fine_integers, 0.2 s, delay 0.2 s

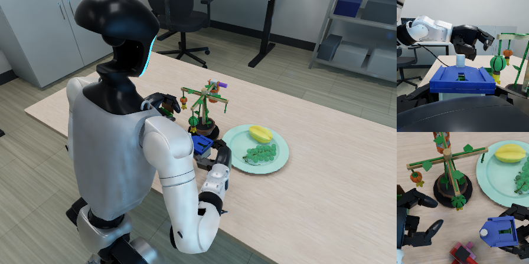R 191 -58 118, -4 100 3, 100 3 2, 47, tips -36 55 134, -38 110 127, -59 42 53. L 228 85 152, 34 -90 -27, 94 31 12, 27, tips 25 66 119, 26 101 121, 54 44 49. Camera -220 -413 694, 55 48 -68, 66 -75 0
19080,-5815,11754,-11499,-12120,-12120,4718,-3580,5536,13444,-3800,11007,12705,-5906,4208,5301,22768,8508,15174,11875,14951,-7504,2708,2523,6586,11850,2570,10126,12078,5436,4421,4861

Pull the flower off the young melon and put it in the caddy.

19074,-5802,11759,-11497,-12121,-12131,0,-3580,5546,13441,-3811,11043,12708,-5905,4209,5298,22885,8153,14552,10747,14683,-7568,4334,2610,6171,11911,2680,10494,12159,5436,4421,4859
